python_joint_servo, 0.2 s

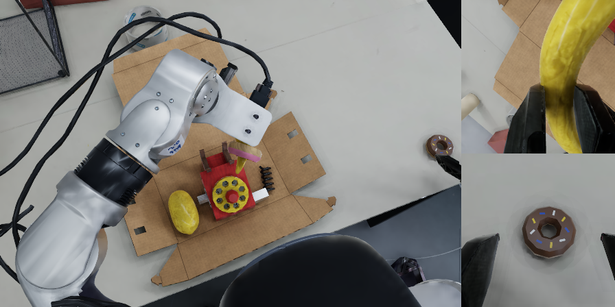R joints 37 -62 -32 11 59 13 36, 177 -421 48, 77 1 -63, 0 -100 -1, 69. L joints -116 36 -79 19 -10 7 -72, 346 -30 189, 30 -28 -91, -54 74 -40, 16. Camera 94 45 674, 34 -13 -93, -36 -93 0
right.servo_j([0.640, -1.090, -0.552, 0.195, 1.035, 0.225, 0.628])
right.gripper.move(0.069)
left.servo_j([-2.018, 0.633, -1.382, 0.326, -0.169, 0.121, -1.253])
left.gripper.move(0.016)

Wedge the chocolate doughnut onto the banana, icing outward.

right.servo_j([0.532, -1.085, -0.466, 0.273, 0.997, 0.206, 0.631])
right.gripper.move(0.070)
left.gripper.move(0.000)
